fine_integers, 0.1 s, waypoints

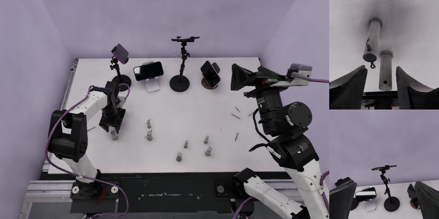R 240 -234 495, 96 10 28, 19 -93 -30, 86. L 264 254 49, 4 0 -100, -18 -98 -1, 43. Camera -183 13 960, 52 0 -85, 0 -100 0
23982,-23432,49546,-17001,1830,-22206,8641,26392,25357,4923,-31206,2896,-636,4311

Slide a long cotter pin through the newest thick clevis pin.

23957,-23410,49577,-16984,1823,-22200,8660,25222,25240,5121,-31273,2932,8,4332
